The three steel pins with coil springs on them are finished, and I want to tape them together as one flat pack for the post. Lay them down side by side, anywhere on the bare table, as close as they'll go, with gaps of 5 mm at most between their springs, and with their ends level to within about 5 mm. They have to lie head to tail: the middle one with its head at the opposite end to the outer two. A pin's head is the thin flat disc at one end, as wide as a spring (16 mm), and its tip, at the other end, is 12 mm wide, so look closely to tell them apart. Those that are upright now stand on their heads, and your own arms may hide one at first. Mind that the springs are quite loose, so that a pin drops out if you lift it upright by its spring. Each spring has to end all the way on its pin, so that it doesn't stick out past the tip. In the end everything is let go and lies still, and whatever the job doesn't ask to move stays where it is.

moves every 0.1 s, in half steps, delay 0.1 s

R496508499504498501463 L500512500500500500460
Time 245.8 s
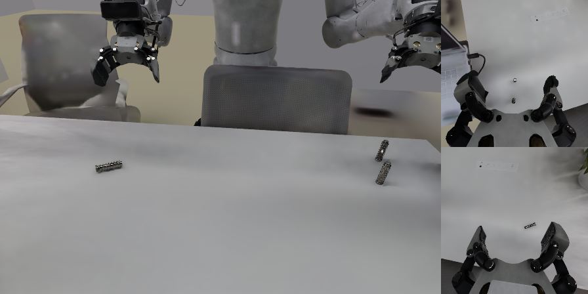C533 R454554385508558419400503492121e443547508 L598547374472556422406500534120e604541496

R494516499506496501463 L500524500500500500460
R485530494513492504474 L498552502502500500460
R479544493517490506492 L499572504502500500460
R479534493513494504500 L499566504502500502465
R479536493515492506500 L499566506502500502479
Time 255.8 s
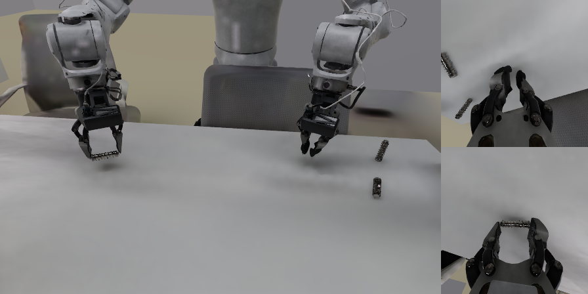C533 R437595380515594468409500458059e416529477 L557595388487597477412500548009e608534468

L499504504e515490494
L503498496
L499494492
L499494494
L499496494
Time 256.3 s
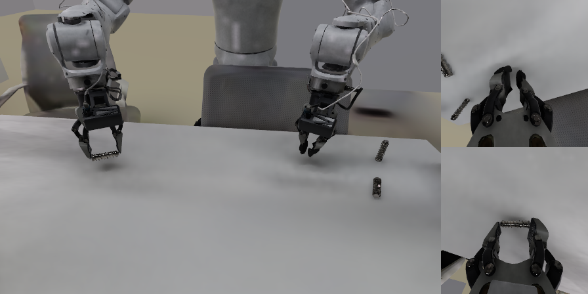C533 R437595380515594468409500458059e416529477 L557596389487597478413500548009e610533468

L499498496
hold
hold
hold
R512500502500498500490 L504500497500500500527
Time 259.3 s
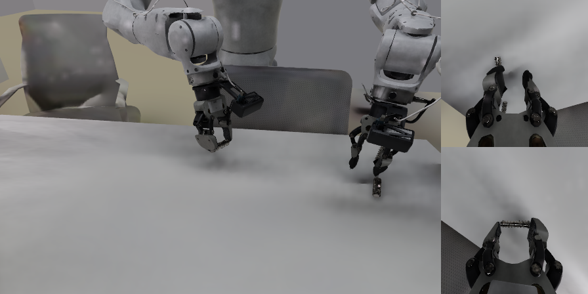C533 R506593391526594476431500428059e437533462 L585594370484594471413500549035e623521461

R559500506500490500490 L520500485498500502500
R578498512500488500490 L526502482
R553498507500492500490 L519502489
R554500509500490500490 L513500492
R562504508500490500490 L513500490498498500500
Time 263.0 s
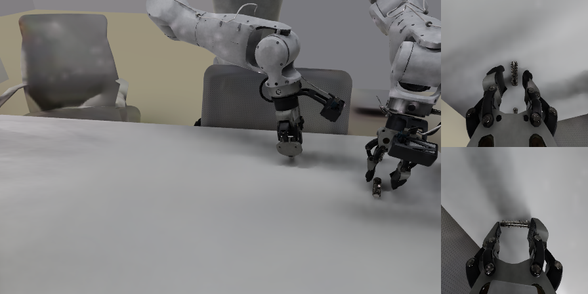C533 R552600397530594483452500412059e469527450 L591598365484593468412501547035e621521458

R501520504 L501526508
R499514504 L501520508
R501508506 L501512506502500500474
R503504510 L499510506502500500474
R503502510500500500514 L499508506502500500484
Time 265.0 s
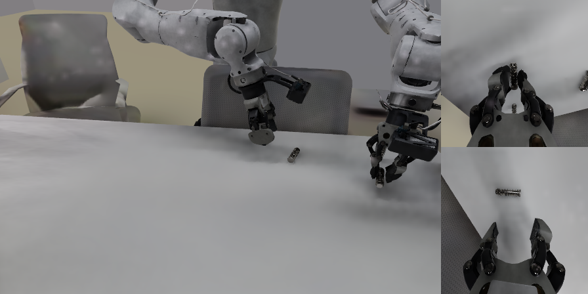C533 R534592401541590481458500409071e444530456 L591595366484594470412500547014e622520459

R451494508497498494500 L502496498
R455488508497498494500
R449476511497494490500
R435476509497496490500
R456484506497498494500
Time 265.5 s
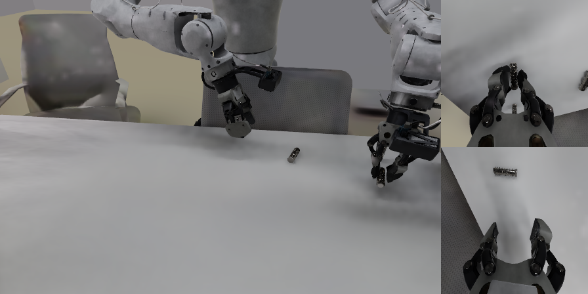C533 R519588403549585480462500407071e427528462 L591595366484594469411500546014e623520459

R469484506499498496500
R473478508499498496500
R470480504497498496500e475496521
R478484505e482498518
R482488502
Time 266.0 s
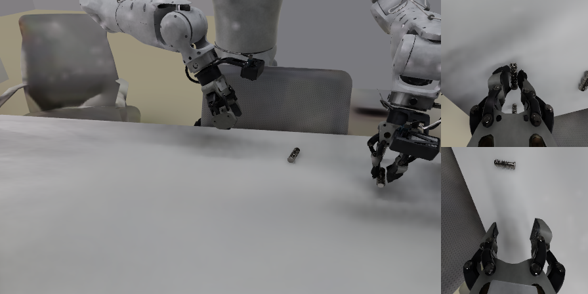C533 R512583405552583480464500407071e420526467 L591595366484594469411500546014e623520459

R484490502500500498500
R490494501
R492494503
R490490503500498498500
R486490502
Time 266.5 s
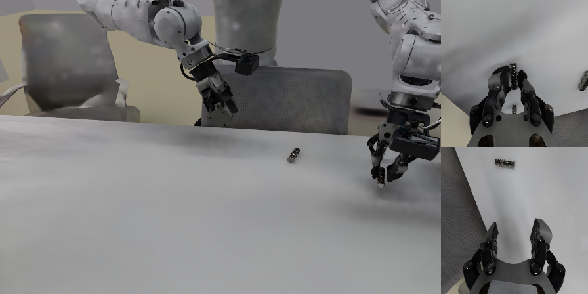C533 R510581405553583480465500406071e417525468 L591595366484594469411500546014e623520459

R488490500
R494494501
R496498501
hold
hold
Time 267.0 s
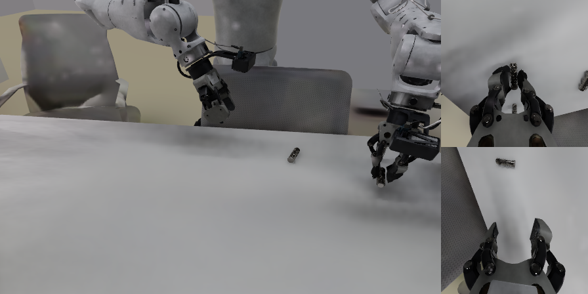C533 R508580405553583480465500406071e416524469 L591595366484594469411500546014e622520459

hold
L493498505502500500500
L485498512506500497500
L465494529511500494500
L445492540517502492500
L433490543513504494500
L435492541507504495500
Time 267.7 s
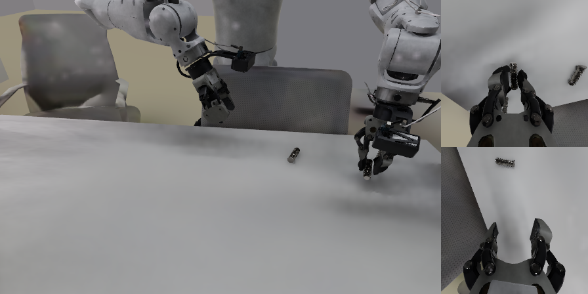C533 R508580405553583480465500406071e416524469 L583593374489597480411500546014e621521458

L439496544507504495500
L436508553506504499500
L436510553500504502500e510502513
L444512552498504502500e514498512
L464508535
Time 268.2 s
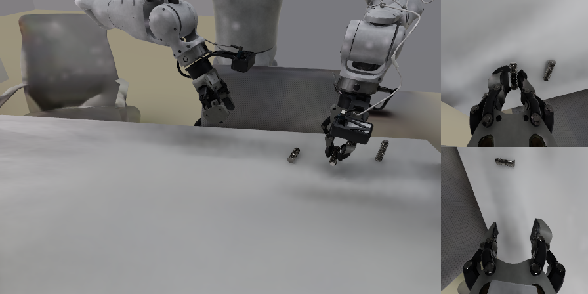C533 R508580405553583480465500406072e416524469 L569593384490598481412500547014e620523460

L469508528496502503500
L471510528494500503500
L474510530496502503500
L479510523496502503500e511494505
L482508516e512492500
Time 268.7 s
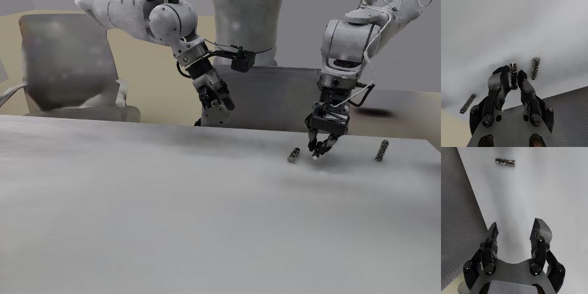C533 R508580405553583480465500406072e416524469 L562594390488597478412500548014e621523462

L487504512498502500500
L490498503
L493502505496502501500
L491506509496500501500
L488508516496500503500
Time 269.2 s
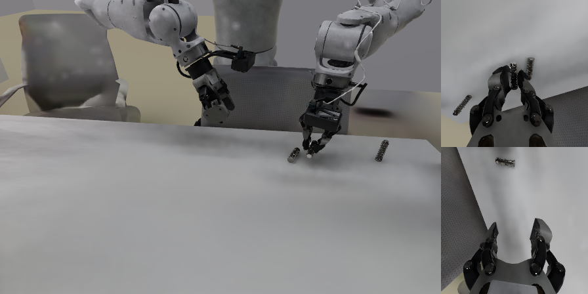C533 R508580405553583480465500406072e416524469 L559594392487596475412500548014e622523463

L490508513
L495508511e506494501
L497504506e506494497
hold
L497498496
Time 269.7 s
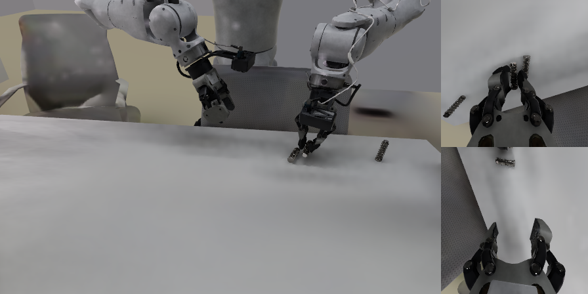C533 R508580405553583480465500406072e416524469 L558595394486596475412500548014e623523464

hold
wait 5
L500504498496500503500
L499510496
L504524499496498503500
L504532499494496503500
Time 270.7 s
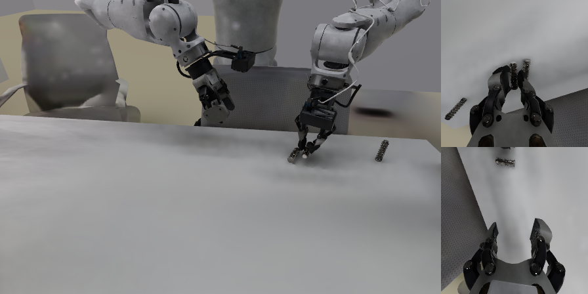C533 R508580405553583480465500406072e416524469 L558596392484594471412500548014e623523464

L503534506
L501530508
L501522508
L499518510
L501512508502500502514
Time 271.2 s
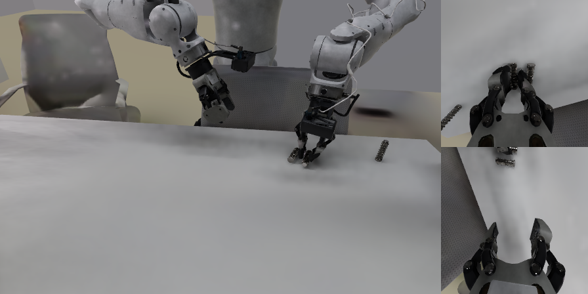C533 R508580405553583480465500406072e416524469 L558601391484593468411501547014e622524465

L499508510502500502511
L501506508502498500507
L501506508
L501502508
L501498508
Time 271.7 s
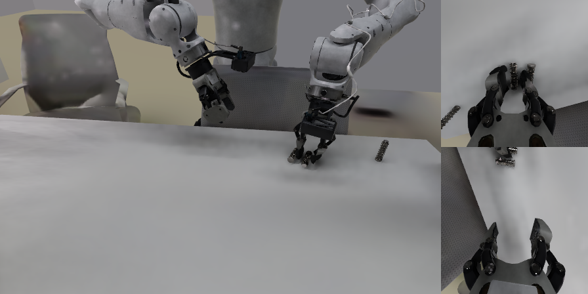C533 R508580405553583480465500406072e416524469 L558602391484594468411500546025e623524466

L501486506
L503476506
L517466504496500503500
L531458504492500503500
L554464511490500503517
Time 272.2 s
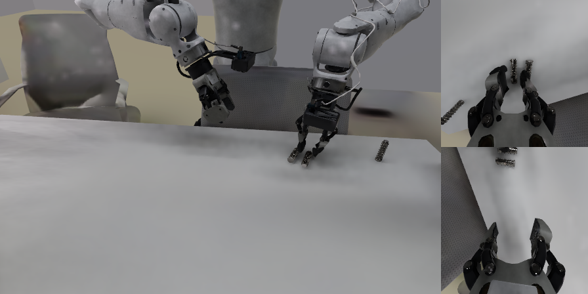C533 R508580405553583480465500406072e416524469 L560596392483593467411500546025e626522467

L561470516491502505517
L554480515493500505511
L554480515493500505500
L563478518491502505500
L573480519490500503500
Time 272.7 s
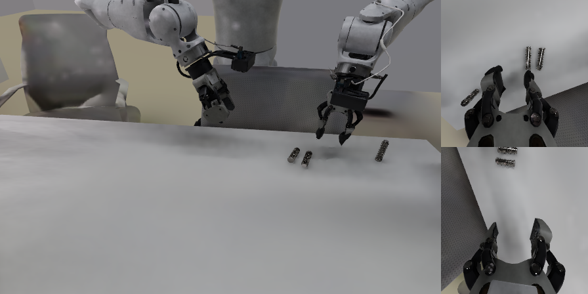C533 R508580405553583480465500406072e416524469 L573588394477588459412499547041e638513476

L571484521490500503500e541446551
L571486521489500506500e539440549
L571488521491500505500
L574496523490502503500
L571500521490502503500
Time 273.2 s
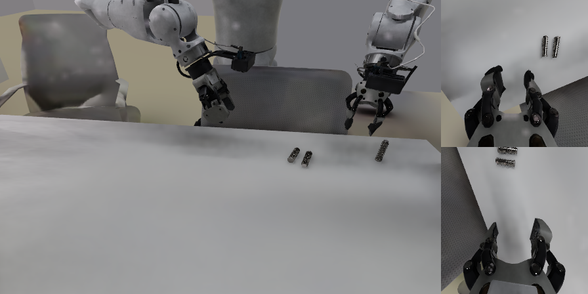C533 R508580405553583480465500406072e416524469 L590583396472581449412500548041e648497487

L567506521494500503500
L548506516496500501500
L540506513496500501500
L534506512496500503500
L536508511
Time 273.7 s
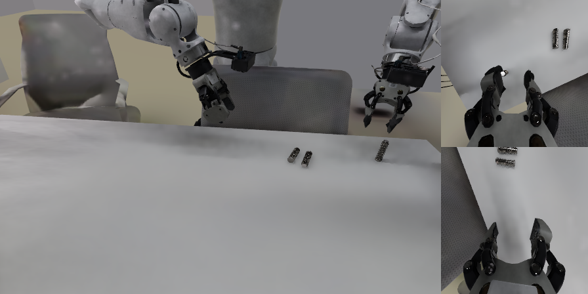C533 R508580405553583480465500406072e416524469 L601582399469576444413500549041e652484488

L528506510498500500500
L523506509
L520508512500500502500
L513506508
L513506506500500500500
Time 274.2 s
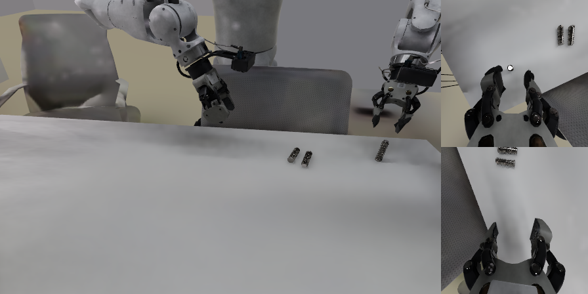C533 R508580405553583480465500406072e416524469 L607583400467574442413500549041e652479488

L513504506
L517506508498500500500
L515506508
L509506509
L505504505
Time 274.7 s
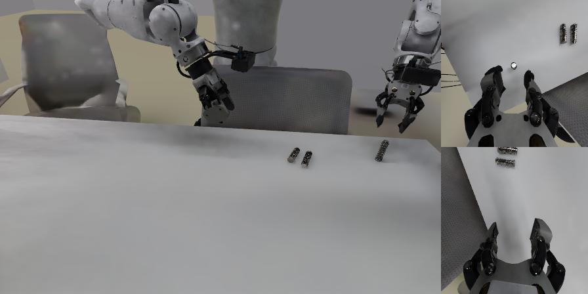C533 R508580405553583480465500406072e416524469 L610583400467573440413500549041e652478488

L503504504
L501504504
L501504504
L501504504
L501504504
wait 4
L497506496
L495512491
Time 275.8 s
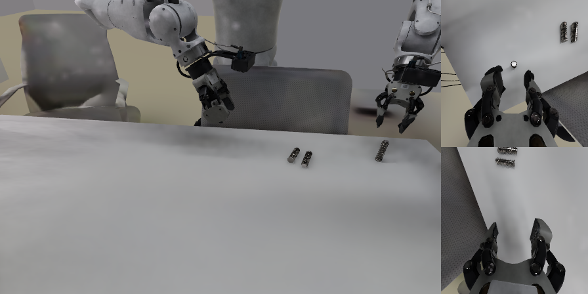C533 R508580405553583480465500406072e416524469 L610584401467574441413500549041e652479488

L489516477
L486518468
L486518468
L488516471
L491510477
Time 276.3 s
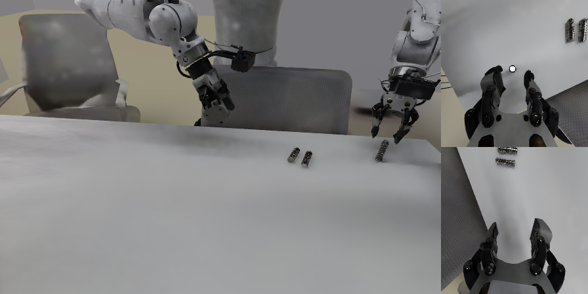C533 R508580405553583480465500406072e416524469 L607591397467574442413500549041e650490490

L494506483
L496500488498500500468
L499496492500500500468
L499494492498500500479
L497494492498500500495
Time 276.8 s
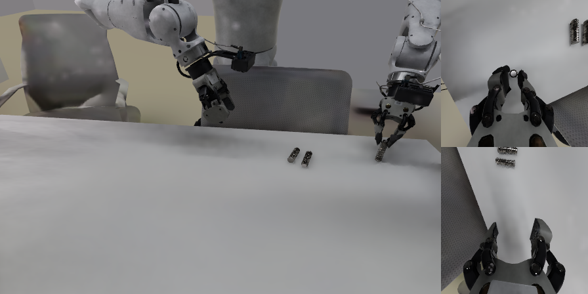C533 R508580405553583480465500406072e416524469 L607592396467574442413500549015e649495490

L499494492498500500495
L499494494498500500495
L492496483513500492504
L486498474528500484500
L477492461528500484500
L477496461528500484500
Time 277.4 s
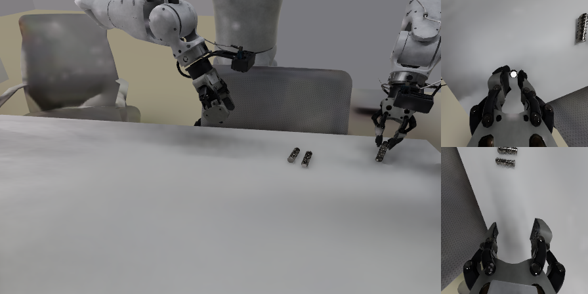C533 R508580405553583480465500406072e416524469 L606593394474584453413500548015e647499486

L479504462530500484500
L479506462530500484500
L481512466517500492500
L484518468
L492528483
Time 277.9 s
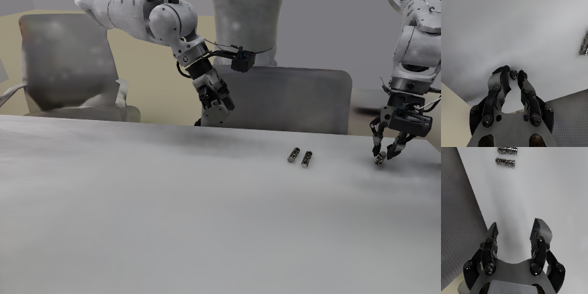C533 R508580405553583480465500406072e416524469 L601596385484595472413500548015e638511473

L492530487
L495534495
L496536499
L499526504
L501516508
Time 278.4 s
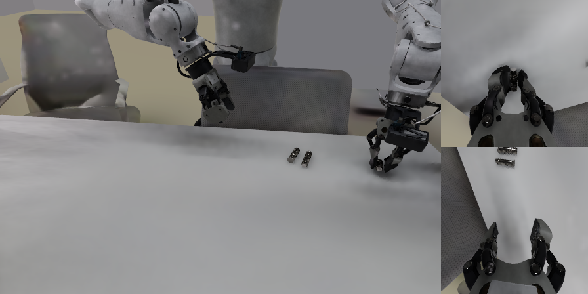C533 R508580405553583480465500406072e416524469 L600601382484594471412500548015e634515470

L501500506
L501490504
L501474504
L502462502
L502466500
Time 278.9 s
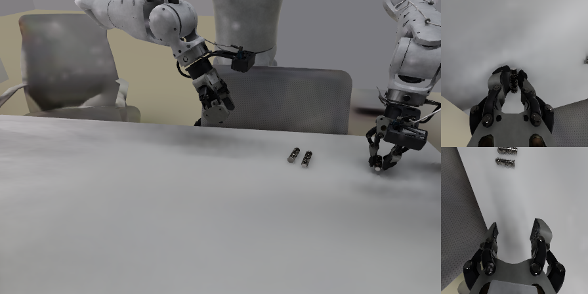C533 R508580405553583480465500406072e416524469 L599598383484595473413499548015e635514470

L502476500
L502488500
L502494500e497506504
Le497508504
L498502502
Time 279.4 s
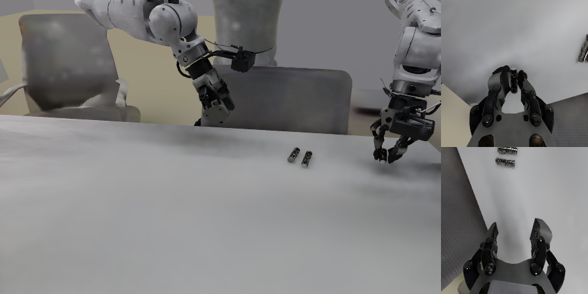C533 R508580405553583480465500406072e416524469 L600594382484595472412500548015e636513471

L499504504
L501504504
L501502504
hold
hold
hold
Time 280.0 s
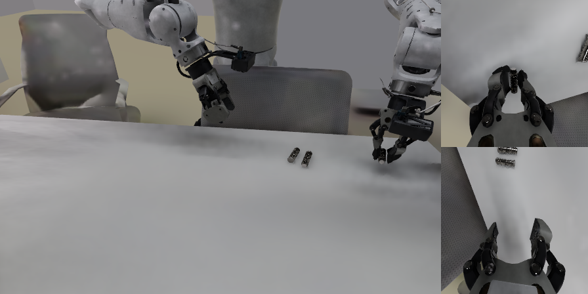C533 R508580405553583480465500406072e416524469 L600594383484595472412500548015e636513471

hold
L488498504502500498500
L476496505505500495500
L449492509509500495500
L432484507511500494500
L438484504510502497500
L440486502506502497500
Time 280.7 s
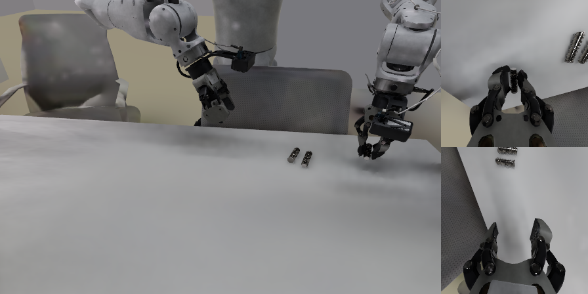C533 R508580405553583480465500406072e416524469 L591594387489598481412499548015e632516468

L436488506505500495500
L421490510506500497500
L444490503
L444492503500500500500e486494474
L439494508e484494470
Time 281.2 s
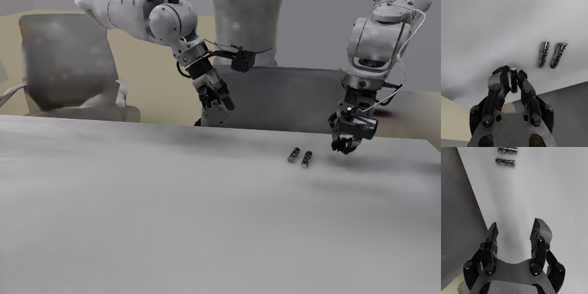C533 R508580405553583480465500406072e416524469 L576593390492599486412499547015e625520462

L425494512500502498500
L446496505
L444498505
L438500506494500503500e483500480
L427502512495502505500e481500478
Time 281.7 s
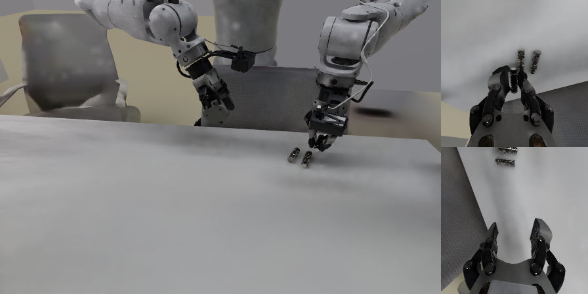C533 R508580405553583480465500406072e416524469 L560593393492599486411500546015e620521458

L450498507
L456498504492500503500
L460500501490498503500
L461506509494500503500e493498491
L469508510496502503500e494494489
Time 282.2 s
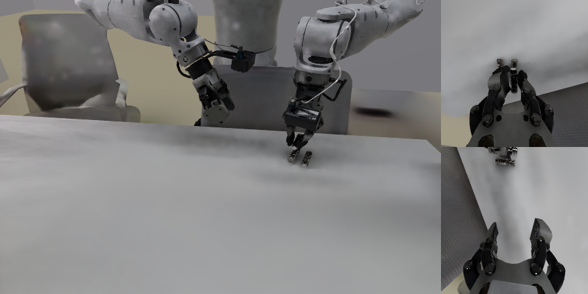C533 R508580405553583480465500406072e416524469 L550594395490598481411500546015e617522456

L478500499
L481496496494500503500
L485496496
L488500500
L486504504e499494490
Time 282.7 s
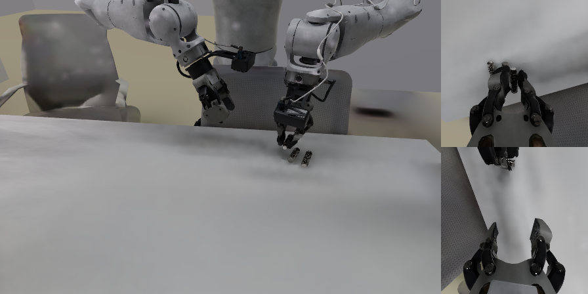C533 R508580405553583480465500406072e416524469 L545595396488597478411500546015e616522454

L486504504496500501500e499494492
L489500495
L493496495
L493496495
L497496492
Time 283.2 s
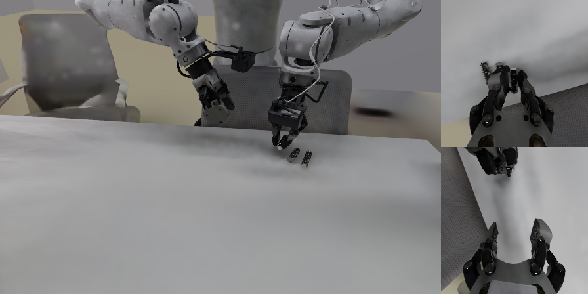C533 R508580405553583480465500406072e416524469 L542596398488597477411500546015e615522454

L499496494
L501496494
L501496494
L499496494
L499498496
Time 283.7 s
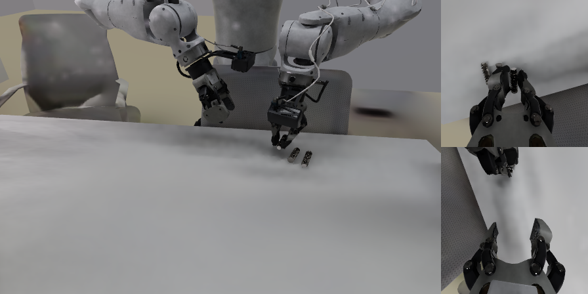C533 R508580405553583480465500406072e416524469 L542595397488597477411500546015e615522454

hold
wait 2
L500506500498500502500
L500510500496500503500
L503524504494502503500
L503532508495502505500
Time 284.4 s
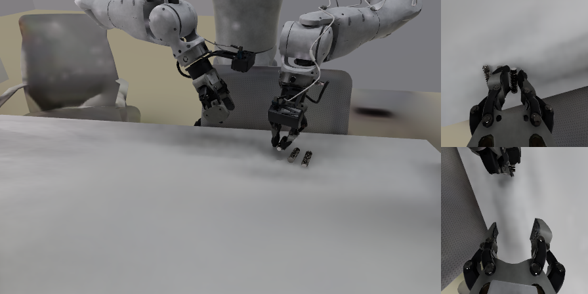C533 R508580405553583480465500406072e416524469 L541596395486595472412501547015e615522454

L504534512
L504532512
L501522508
L499518510
L499510508502500500508
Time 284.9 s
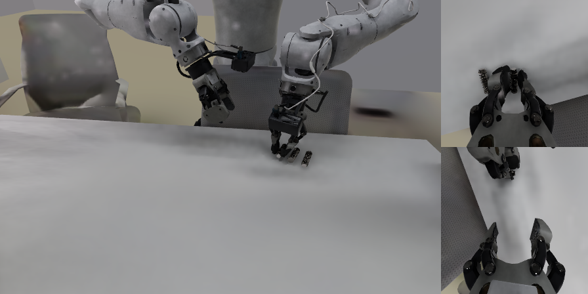C533 R508580405553583480465500406072e416524469 L542602395485595471412500547015e615524456

L497508508
L499506508
L499506508
L499506508
L499506508502500500514
L501504506
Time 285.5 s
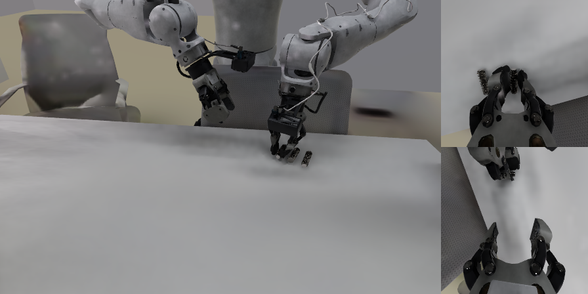C533 R508580405553583480465500406072e416524469 L542602396485595472412500547019e615524457

L501502504500500500496
L500502502500500500491
L500500502500500500494
hold
hold
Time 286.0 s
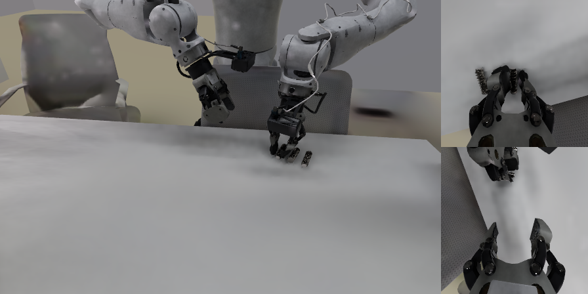C533 R508580405553583480465500406072e416524469 L542602396485595472412500547018e615524457

hold
L500500500500500500507
L500500500500500500507
L500500500500500500505
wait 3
L500492500
L500484500
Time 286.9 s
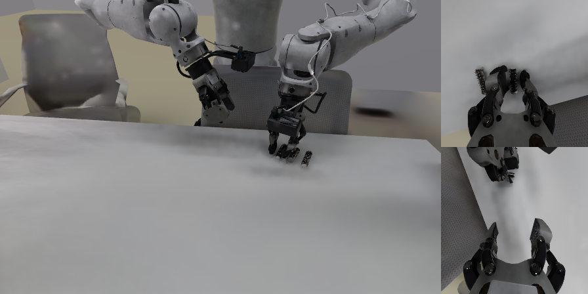C533 R508580405553583480465500406072e416524469 L542602397485595472412500547024e615524457

L504472497502500500500
L507462493504502497500
L521466487511502492540
L528478486517502490540
L528486482515502490540
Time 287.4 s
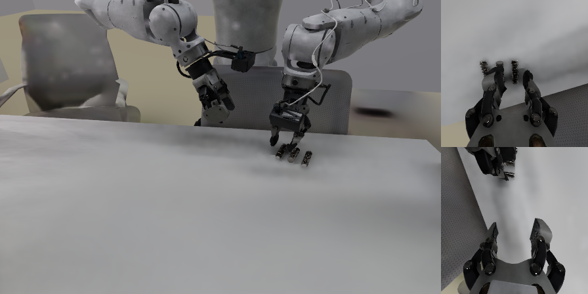C533 R508580405553583480465500406072e416524469 L546597398490598482412500548056e616521454

L518488485513502492540
L515488490511500494533
L513490490507500495518e498474472
L511490491507502495505e500470470
L516490486505502493500
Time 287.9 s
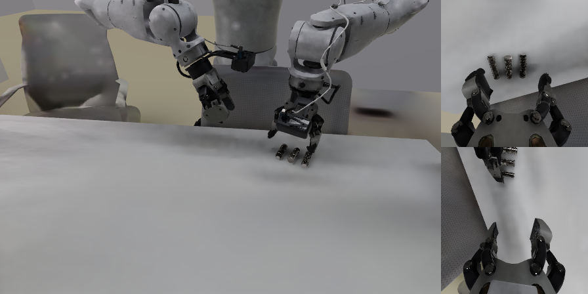C533 R508580405553583480465500406072e416524469 L549596398494600492413499549100e615518449

L510486487
L503484492
L499486494e502480486
L499490494e502482486
L503494490
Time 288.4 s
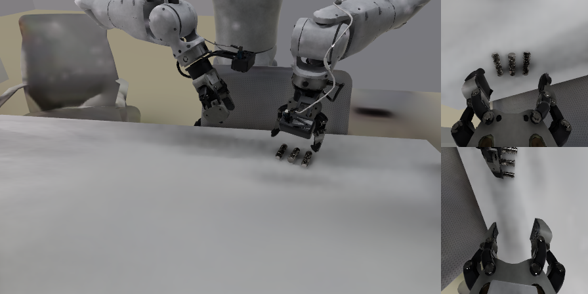C533 R508580405553583480465500406072e416524469 L552594397497600495413500549101e615514446

L499494492
L499494492
L499496494
hold
hold
